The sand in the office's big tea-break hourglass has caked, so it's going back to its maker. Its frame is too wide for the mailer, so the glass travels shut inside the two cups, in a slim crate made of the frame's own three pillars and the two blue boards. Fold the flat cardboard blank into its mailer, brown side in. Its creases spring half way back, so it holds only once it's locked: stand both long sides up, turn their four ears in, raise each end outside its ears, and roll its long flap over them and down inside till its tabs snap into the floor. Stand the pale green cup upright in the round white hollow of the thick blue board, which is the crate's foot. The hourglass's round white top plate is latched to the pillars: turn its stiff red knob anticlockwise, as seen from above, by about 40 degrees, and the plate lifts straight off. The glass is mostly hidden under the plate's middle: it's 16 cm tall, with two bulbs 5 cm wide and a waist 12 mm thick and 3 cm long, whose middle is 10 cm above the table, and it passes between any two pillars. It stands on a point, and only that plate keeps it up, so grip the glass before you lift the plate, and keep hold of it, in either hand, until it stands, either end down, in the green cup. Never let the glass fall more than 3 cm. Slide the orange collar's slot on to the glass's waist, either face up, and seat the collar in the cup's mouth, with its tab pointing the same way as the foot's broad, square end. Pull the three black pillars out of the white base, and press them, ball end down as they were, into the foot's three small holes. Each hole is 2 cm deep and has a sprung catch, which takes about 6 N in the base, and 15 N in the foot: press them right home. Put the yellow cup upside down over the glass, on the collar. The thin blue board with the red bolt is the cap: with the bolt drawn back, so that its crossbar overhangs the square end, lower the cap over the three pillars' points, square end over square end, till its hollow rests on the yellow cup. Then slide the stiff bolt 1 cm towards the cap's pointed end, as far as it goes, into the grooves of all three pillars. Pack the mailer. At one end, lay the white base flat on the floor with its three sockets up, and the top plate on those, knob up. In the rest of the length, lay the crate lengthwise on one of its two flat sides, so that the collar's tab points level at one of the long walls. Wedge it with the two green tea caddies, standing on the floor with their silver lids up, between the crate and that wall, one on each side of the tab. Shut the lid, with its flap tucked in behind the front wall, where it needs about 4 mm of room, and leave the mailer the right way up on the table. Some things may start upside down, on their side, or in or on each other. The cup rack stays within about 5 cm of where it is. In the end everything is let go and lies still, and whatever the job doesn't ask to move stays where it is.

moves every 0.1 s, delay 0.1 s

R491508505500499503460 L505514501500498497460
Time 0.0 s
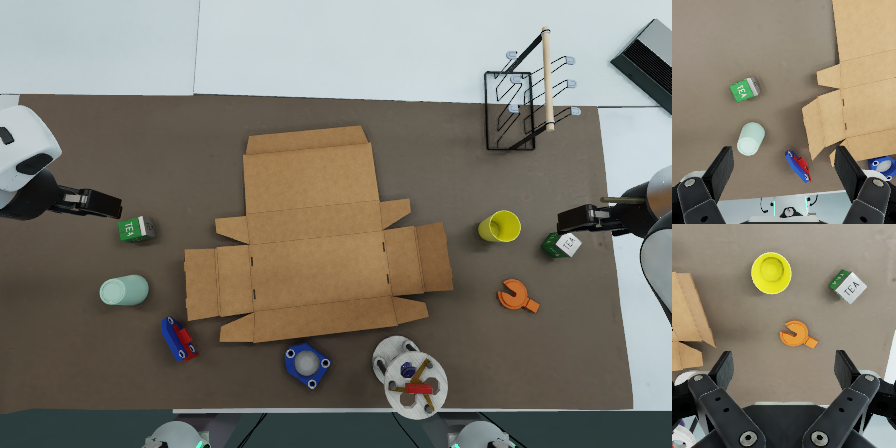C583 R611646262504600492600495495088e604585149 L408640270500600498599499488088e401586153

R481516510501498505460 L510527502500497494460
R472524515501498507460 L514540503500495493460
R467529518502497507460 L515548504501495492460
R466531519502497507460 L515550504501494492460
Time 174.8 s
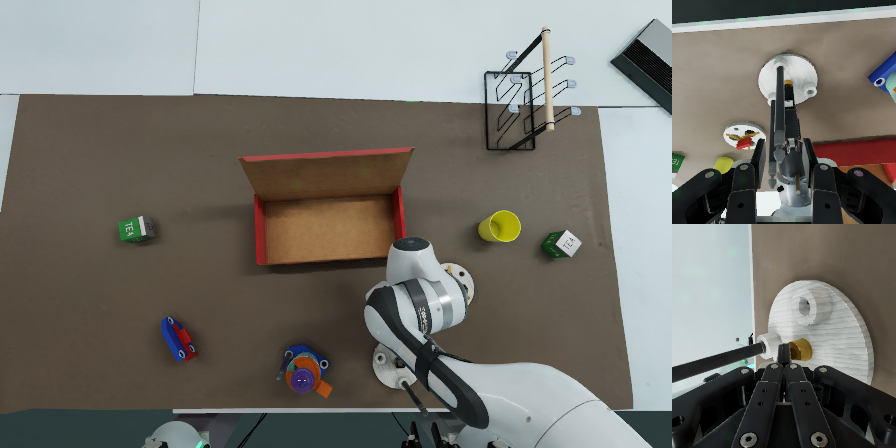C583 R544717188504561421498579561000e587594167 L546675174503589546400499509036e427588138

R502510501 L503517513505503498500
R502510501 L503515511505503498500
R502510501 L503513509504503498500
R502510501 L503510508504502497500
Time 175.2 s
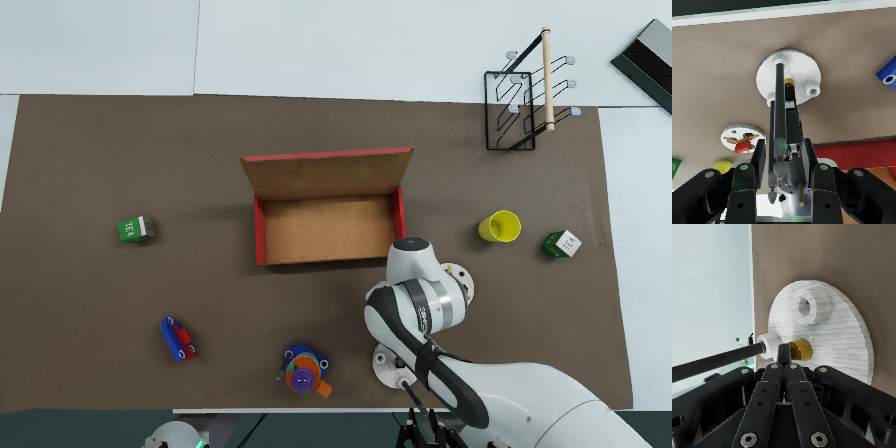C583 R544717188504561421498579561000e587594167 L547680178502589546400498510036e429589140

R502510501 L503509507504502497500
R502510501 L502508507505502497500
R502510501 L502508506505502497500
R502510501 L502506505505502497500
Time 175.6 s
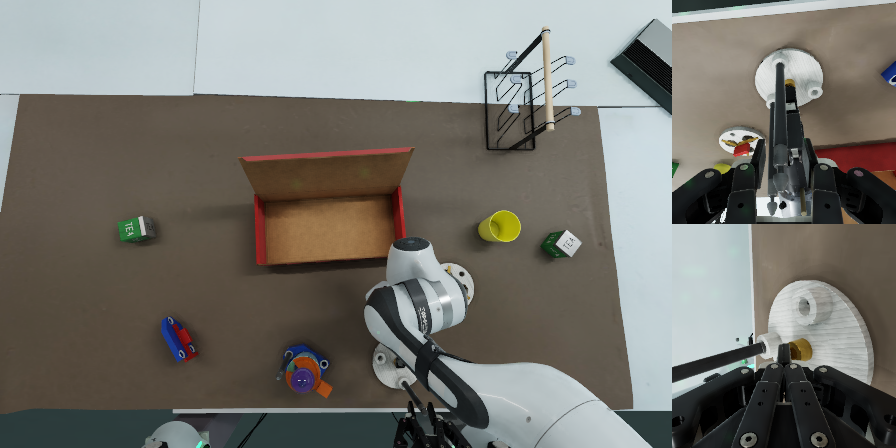C583 R544717188504561421498579561000e587594167 L547683180503589546401498510036e430589141

R502510501 L502505504504502497500
R502510501 L502504503504502497500
R502510501 L502502503504502497500
R502510501 L502501502505502497500
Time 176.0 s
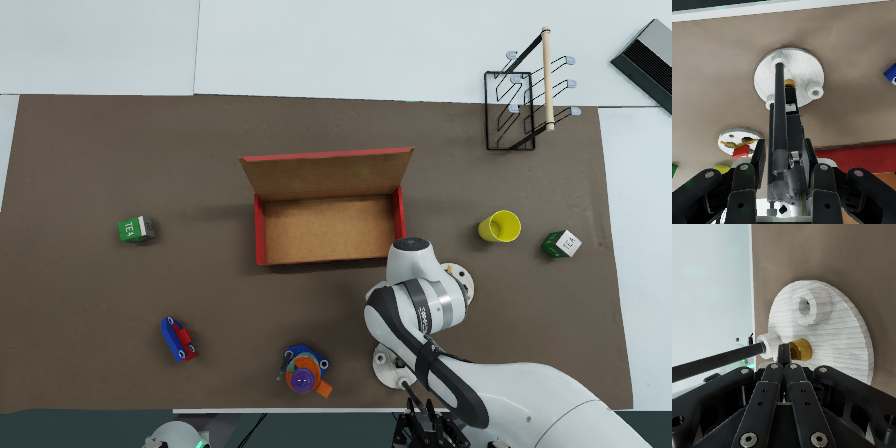C583 R544717188504561421498579561000e587594167 L547684180503589546401498510036e431590141

R502510501 L502500502505502497500
R502510501 L502500501505502497500
R502510501 L502501501504501497500
R502510501 L501501499503501497500
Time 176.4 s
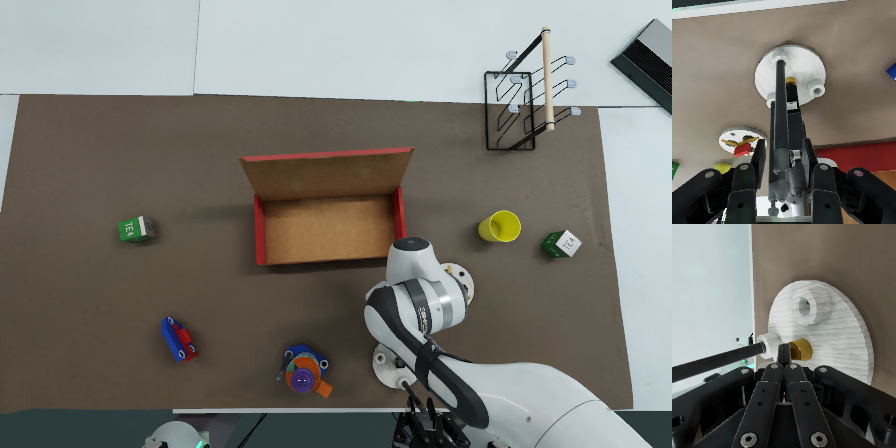C583 R544717188504561421498579561000e587594167 L547684181504588548401498511036e431590141

R502510501
R502510501 L499498499
R502510501 L498496499
R502510501 L498495499
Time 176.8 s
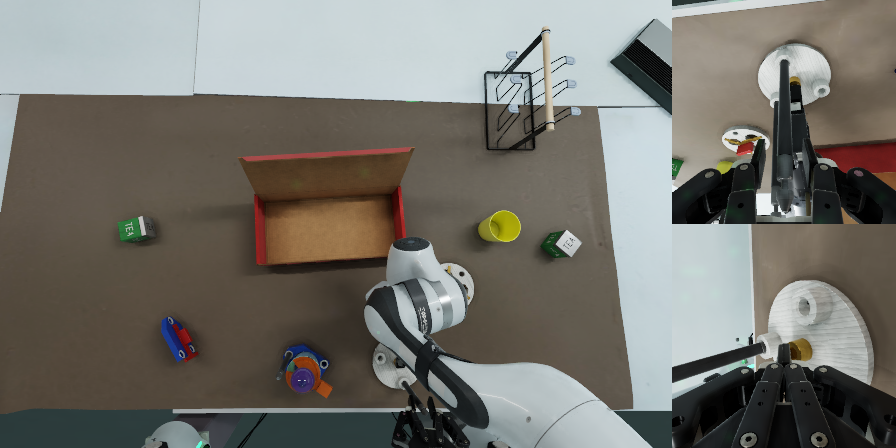C583 R544717188504561421498579561000e587594167 L548685181506587549401500512036e431590141

R502510501 L498495499
R502510501 L497496499
R502510501 L497497499
R502510501 L497498499
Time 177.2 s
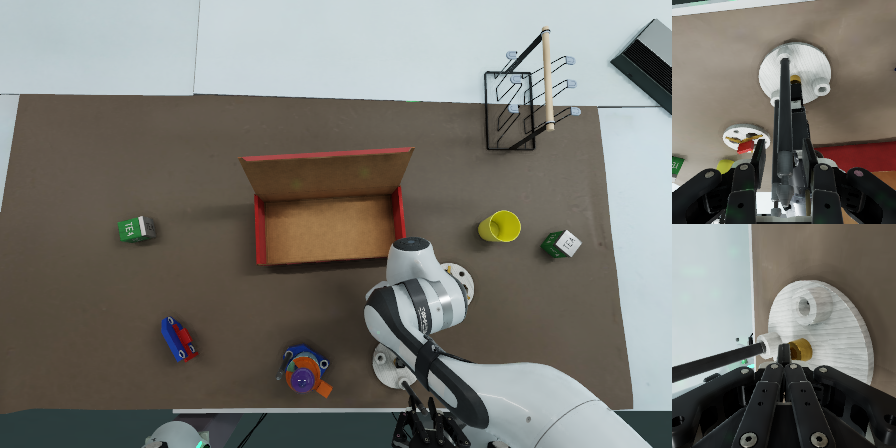C583 R544717188504561421498579561000e587594167 L548684181506587549401500512036e430589141

R502510501 L498500499
R502510501
R502510501
R502510501
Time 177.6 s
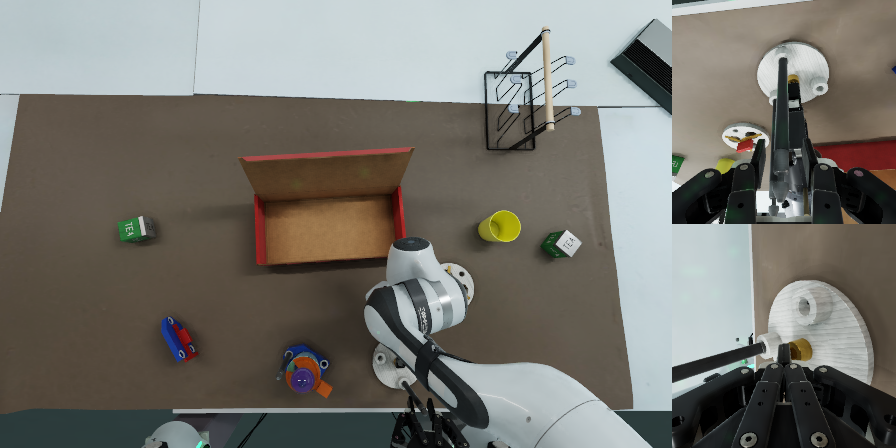C583 R544717188504561421498579561000e587594167 L547684181506587549401500512036e429589141

R502510501
R502510501
R502510501 L501500500500500500464
R502510501 L501500500500500500464
R502510501 L501500500500500500465
R502510501 L501500500500500500481
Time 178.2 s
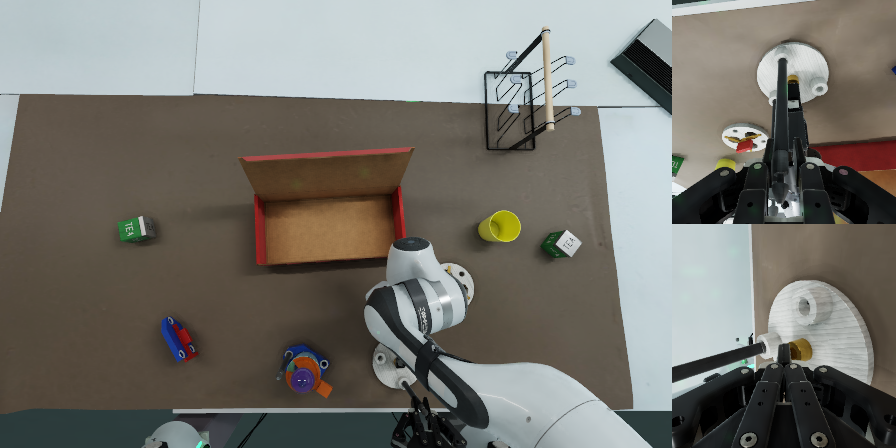C583 R544717188504561421498579561000e587594167 L547684181506587549401500512013e429589141

R502510501 L501500500500500500487
R502510501 L501500500500500500487
R502510501 L501500500500500500487
R502510501
R502510501
R502510501
R502510501
R502510501
R502510501
R502510501 L501496500
R502510501 L501492500
R502510501 L501485500
R502510501 L501478500
R502510501 L501466500
R502510501 L501455500
R502510501 L500443500
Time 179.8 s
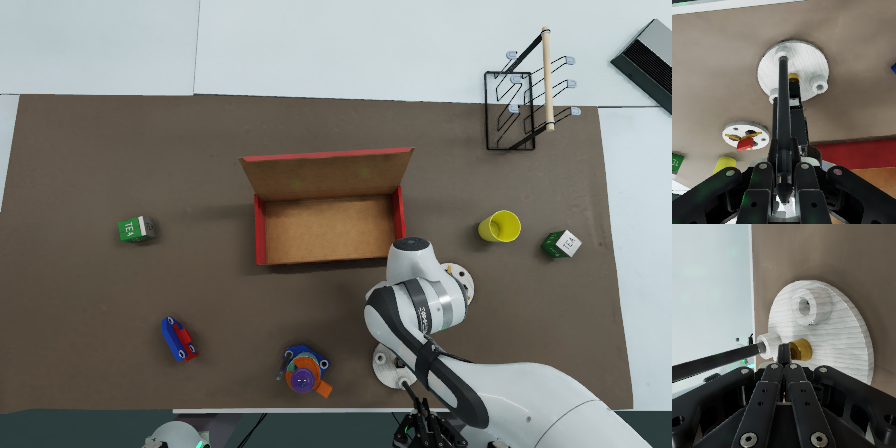C583 R544717188504561421498579561000e587594167 L548680181506586551401500511013e428589140

R502510501 L498438499
R502510501 L483442493497500502490
R502510501 L470448487497500502490
R502510501 L472466487497501503490
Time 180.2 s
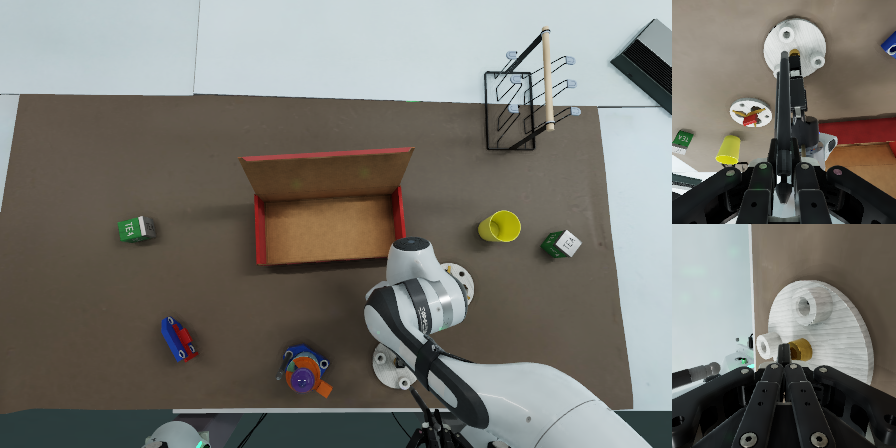C583 R544717188504561421498579561000e587594167 L546662181507585552401502511013e424587137

R502510501 L479481490497501502490
R502510501 L485496492497501502490
R502510501 L490505494496501503490
R502510501 L492507495496501503490
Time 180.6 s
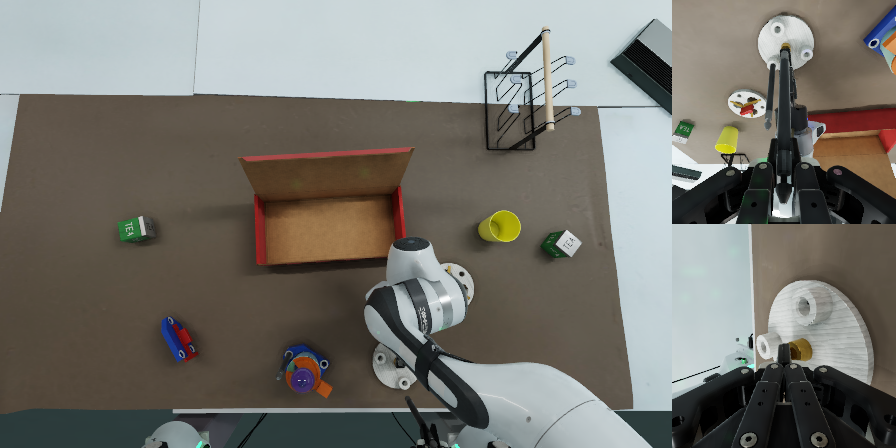C583 R544717188504561421498579561000e587594167 L543656180507585553401502511013e419585134

R502510501 L493506495496501503490
R502510501 L494503497497501502490
R502510501 L496500499
R502510501 L497499501
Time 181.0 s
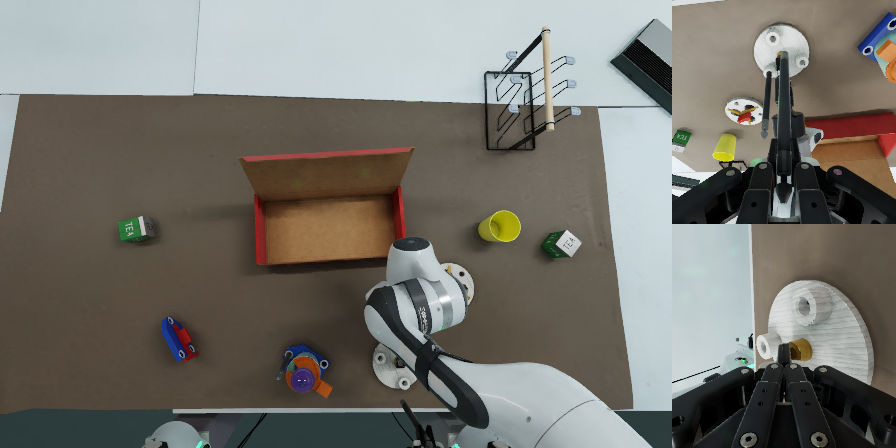C583 R544717188504561421498579561000e587594167 L542658178506587550401500512013e419585134

R502510501 L497498502
R502510501 L498498502
R502510501 L498498502
R502510501 L499499501
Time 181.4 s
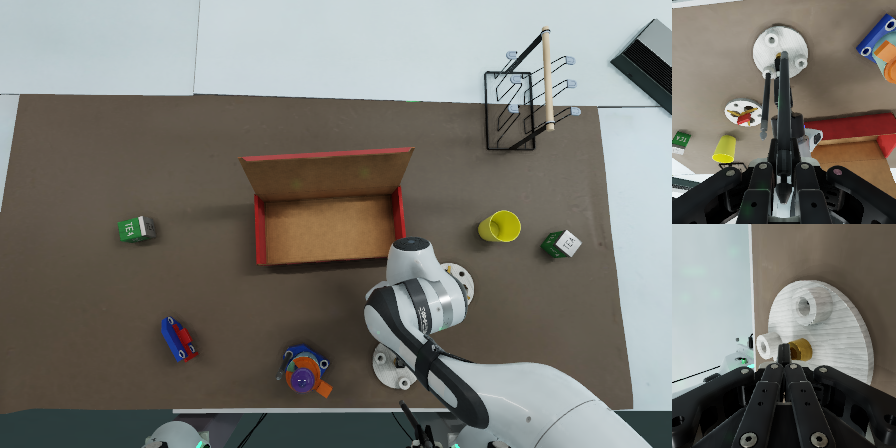C583 R544717188504561421498579561000e587594167 L541658178505587549401500512013e419585134

R502510501
R502510501
R502510501
R502510501
R502510501
R502510501
R502510501 L488501495
R502510501 L475502490
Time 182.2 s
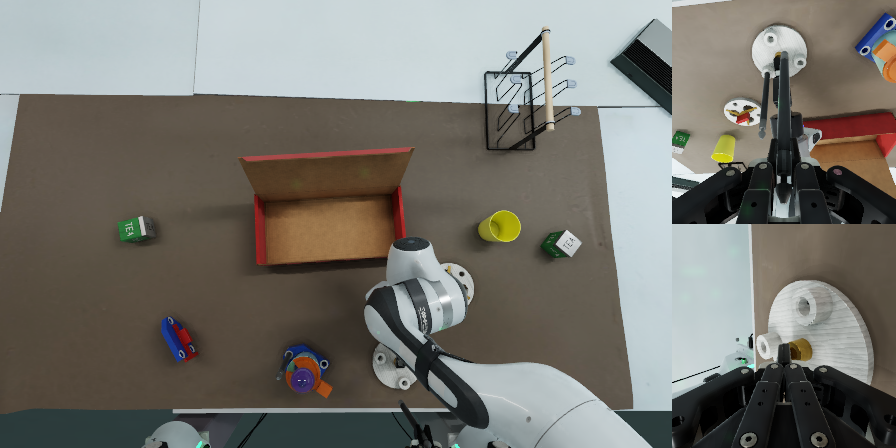C583 R544717188504561421498579561000e587594167 L541658178505587549401499512013e417585133

R502510501 L462503485
R502510501 L454502484
R502510501 L451501483
R502510501 L464500488502501497490
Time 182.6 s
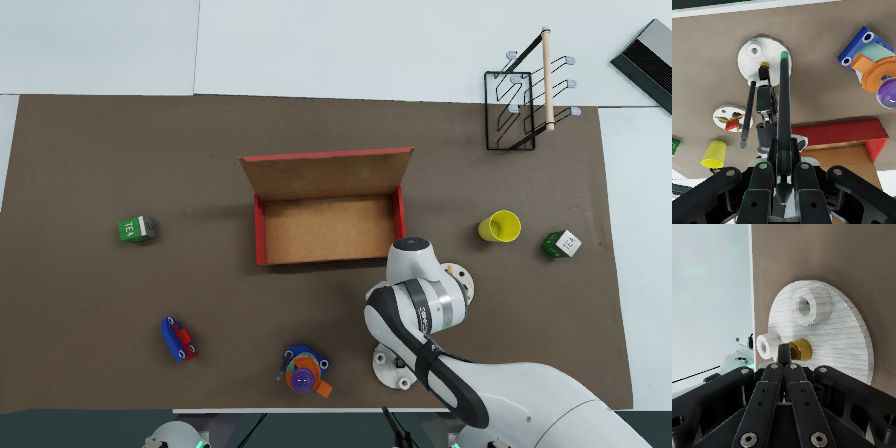C583 R544717188504561421498579561000e587594167 L529660174503587549401498510013e409584129

R502510501 L464502489502502497490
R502510501 L464504488501502497490
R502510501 L460506486
R502510501 L470504489
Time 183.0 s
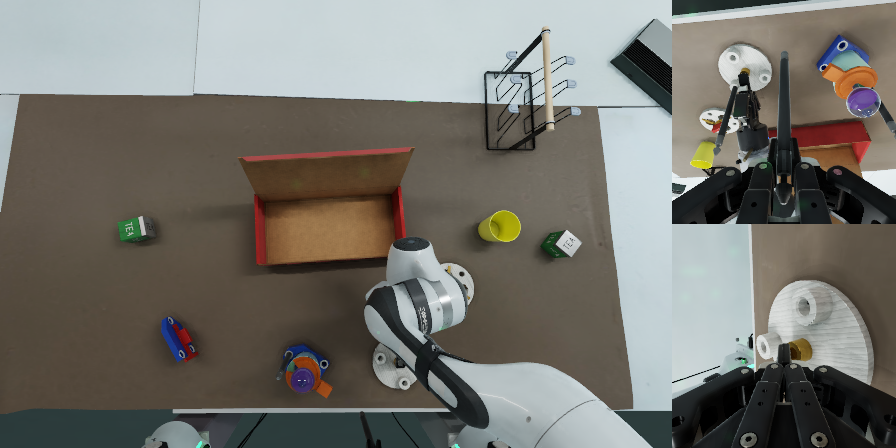C583 R544717188504561421498579561000e587594167 L517661171504587550401498510013e397584122

R502510501 L467504490
R502510501 L465506491501502498490
R502510501 L460508492
R502510501 L470505493500502497490
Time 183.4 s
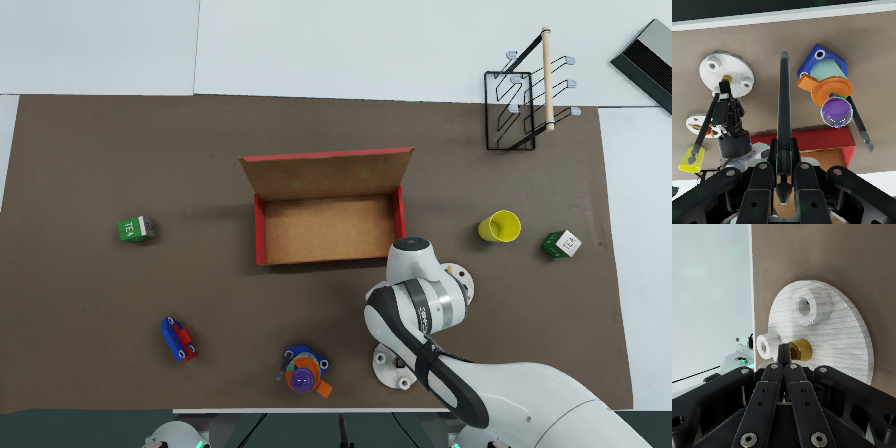C583 R544717188504561421498579561000e587594167 L506664170503586550401498510013e387585118

R502510501 L471508500500502497490
R502510501 L471512507500502497490
R502510501 L468517511500502497490
R502510501 L476518516500503497490
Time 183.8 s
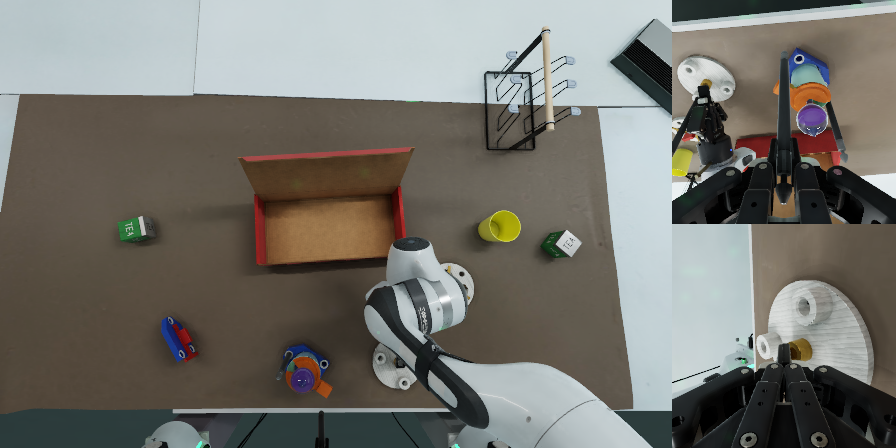C583 R544717188504561421498579561000e587594167 L496668172503587550400498509013e379587115

R502510501 L484517520501503497490
R502510501 L494509515502503497490
R502510501 L499505515503503498490
R502510501 L502502516504503499490
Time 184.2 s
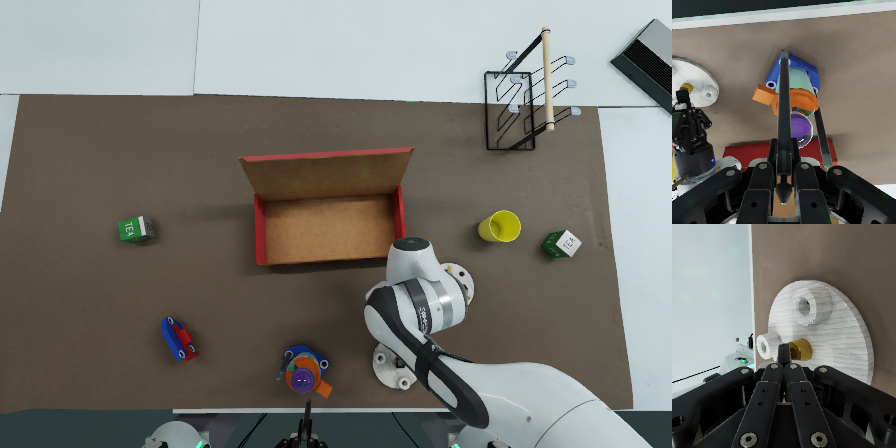C583 R544717188504561421498579561000e587594167 L491675176505588547400500510013e375589114

R502510501 L503502517504502499490
R502510501 L505504517504502499490
R502510501 L506504515504502499490
R502510501 L507504513504503500490
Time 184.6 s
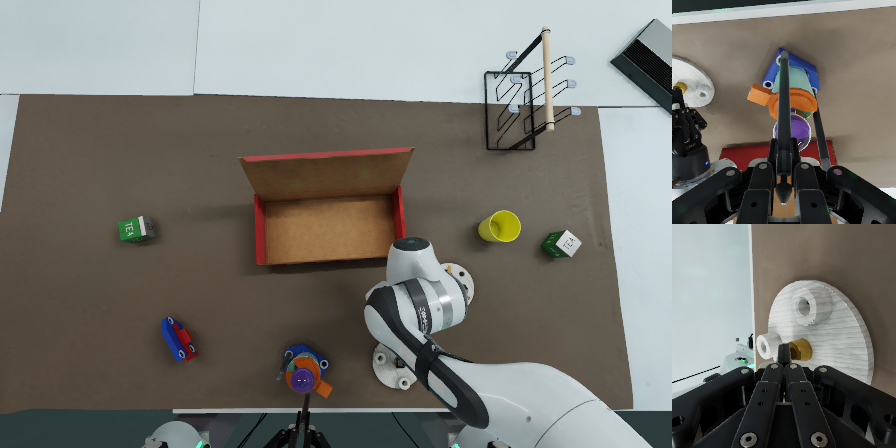C583 R544717188504561421498579561000e587594167 L489677178505588547400501509013e375589114

R502510501 L508502510504503500490
R502510501 L509499509504503500490
R502510501 L509497508504503500490
R502510501 L510496508504502500490
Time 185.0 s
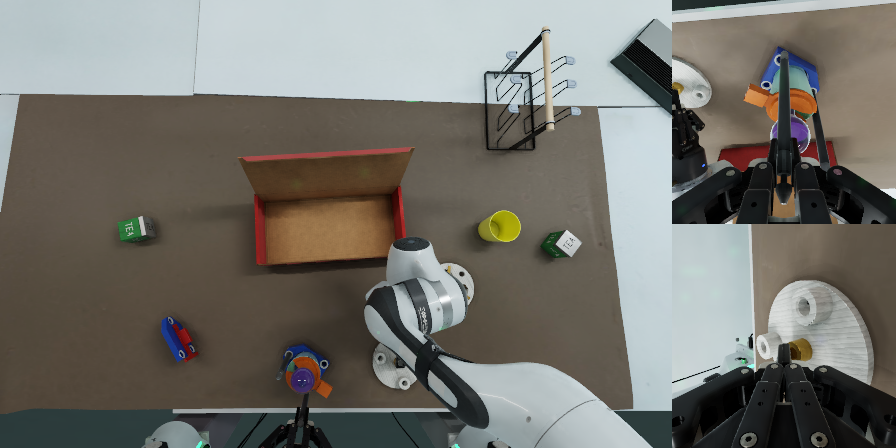C583 R544717188504561421498579561000e587594167 L489678179506588548400501510013e375589114

R502510501 L509496508504502500490
R502510501 L509496508504502500490
R502510501 L509498506503501500490
R502510501 L507499504
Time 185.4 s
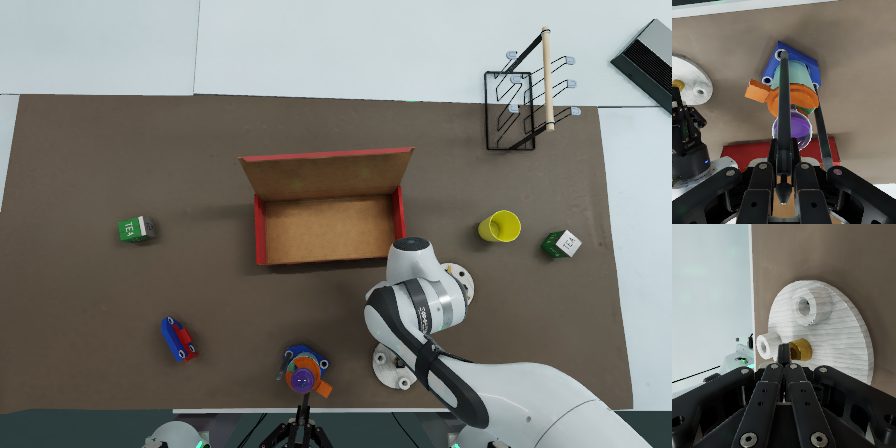C583 R544717188504561421498579561000e587594167 L490677180507586550401501512013e375589114

R502510501 L506503502
R502510501 L505505501
R502510501 L504507501
R502510501 L503507501
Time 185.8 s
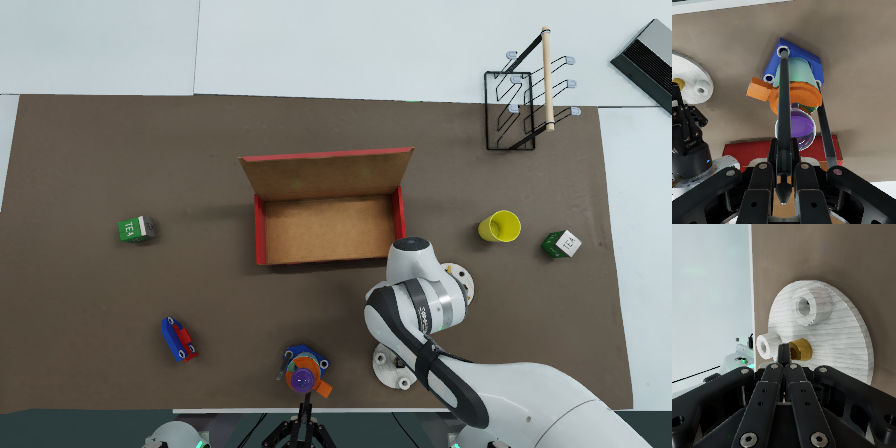C583 R544717188504561421498579561000e587594167 L491679181507586551401501512013e377588114

R502510501 L502508500
R502510501 L502508500
R502510501 L501506499
R502510501 L500504499
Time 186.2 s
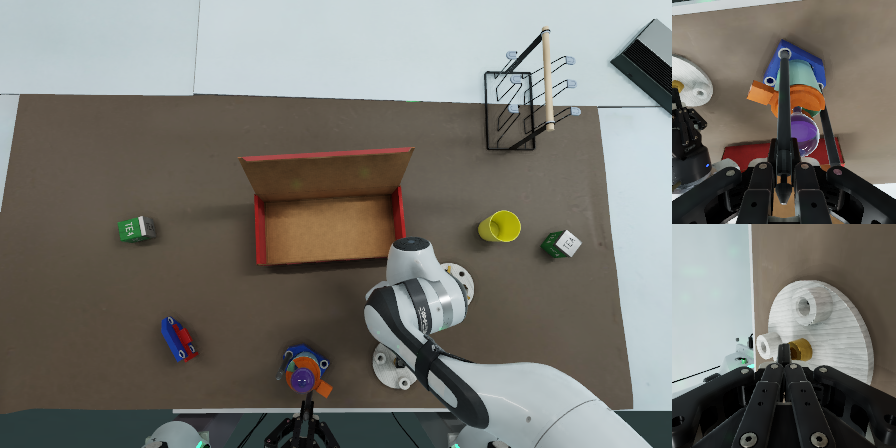C583 R544717188504561421498579561000e587594167 L491681181506586550401500512013e378588115

R502510501 L500502499
R502510501
R502510501
R502510501
R502510501
R502510501
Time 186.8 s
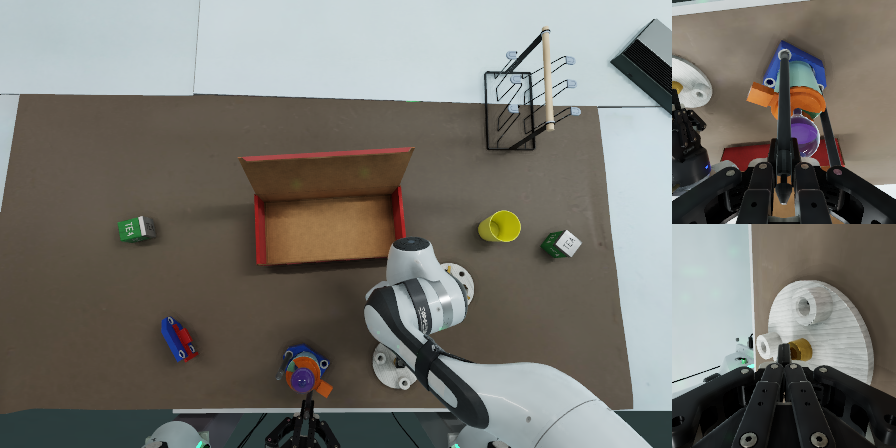C583 R544717188504561421498579561000e587594167 L491681181506586550401500511013e379587115

R502510501
R502510501
R502510501
R502510501
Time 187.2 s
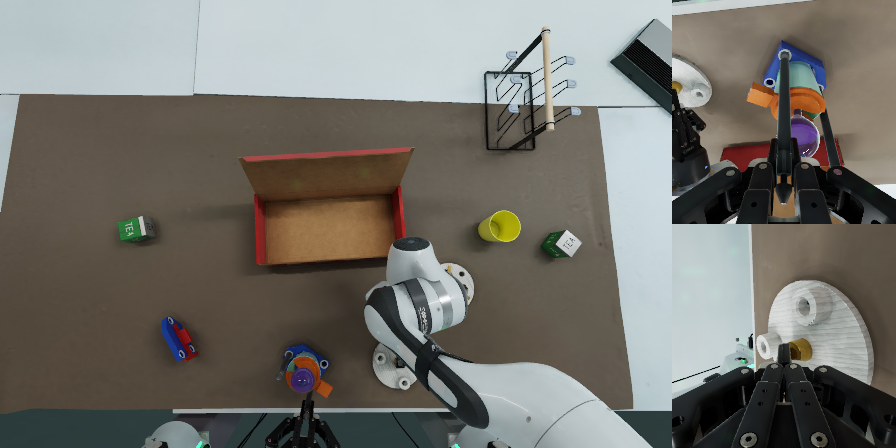C583 R544717188504561421498579561000e587594167 L491681181506586551401500511013e379587115

R502510501
R502510501
R502510501 L498504500
R502510501 L496508499
R502510501 L495511499
R502510501 L494512499
R502510501 L492515499
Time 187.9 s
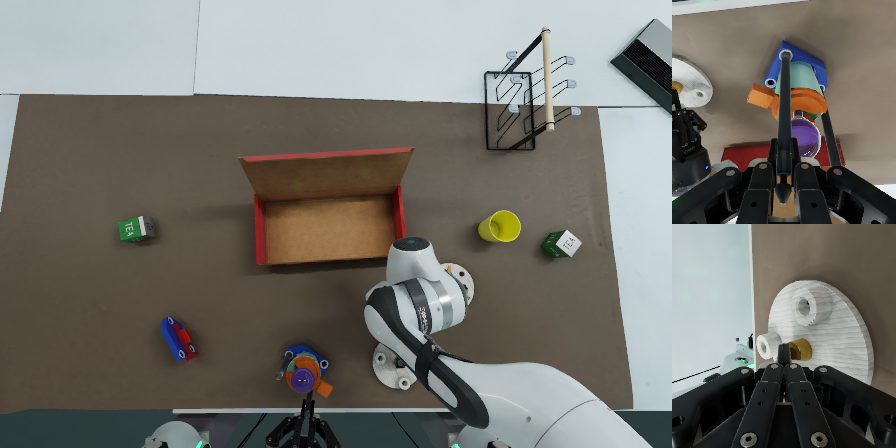C583 R544717188504561421498579561000e587594167 L492682181507586551401501512013e379587115

R502510501 L490518498
R502510501 L489520498
R502510501 L488521497
R502510501 L488519497
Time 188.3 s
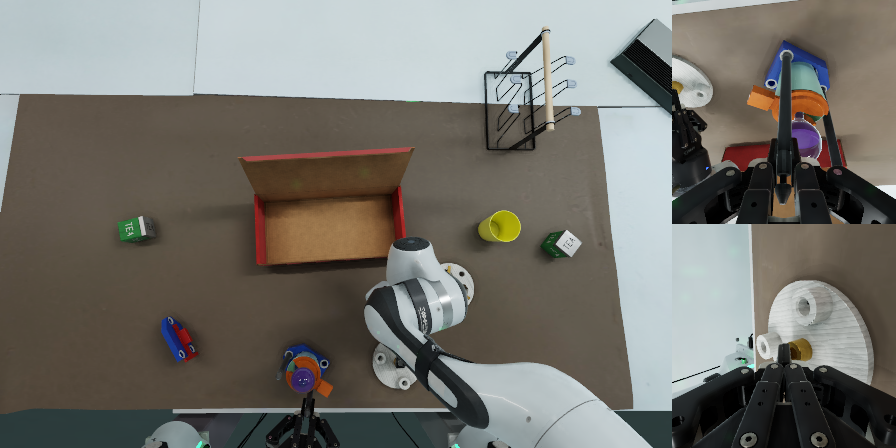C583 R544717188504561421498579561000e587594167 L492684181508585551401502512013e379587115

R502510501 L489515497
R502510501 L489515496
R502510501 L489515497
R502510501 L489515497
R502510501 L489515497
R502510501 L489515497
R502510501 L489515497
R502510501 L489515497
R502510501 L489515497
R502510501 L489515497
R502510501 L489515497
R502510501 L489515497
R502510501 L489515497
R502510501 L489515497
R502510501 L489515497
R502510501 L491512497
R502510501 L494509497
R502510501 L496507498
R502510501 L499504498
R502510501 L499504498498500502517
R502510501 L499504498498500502517
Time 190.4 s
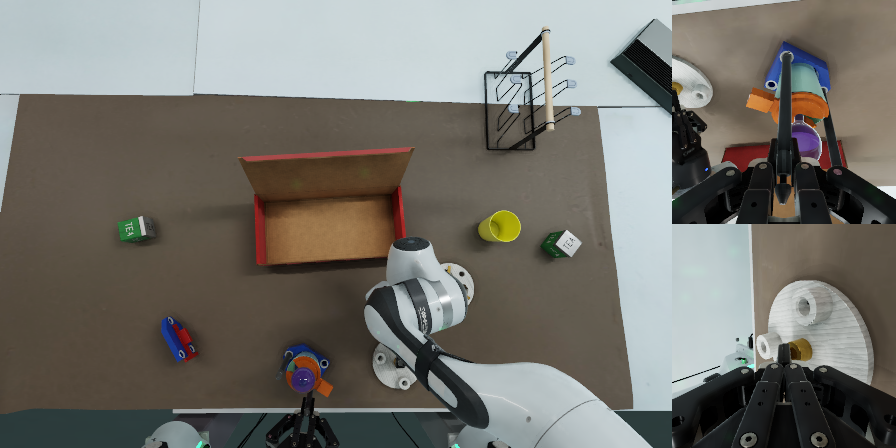C583 R544717188504561421498579561000e587594167 L492684181509585552401503512013e379587115

R502510501 L499504498498500502517
R502510501 L499504498498500502508
R502510501 L499504498
R502510501 L499504498
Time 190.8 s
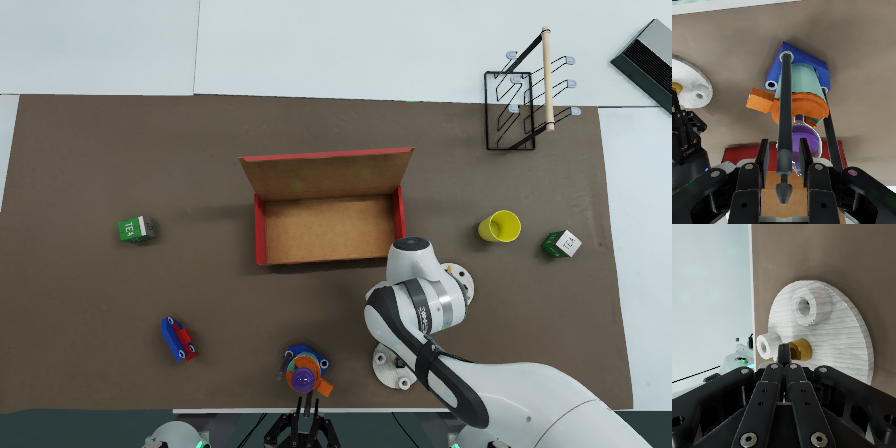C583 R544717188504561421498579561000e587594167 L492684181508585552401502512030e379587115

R502510501 L499503498
R502510501
R502510501
R502510501 L500498499
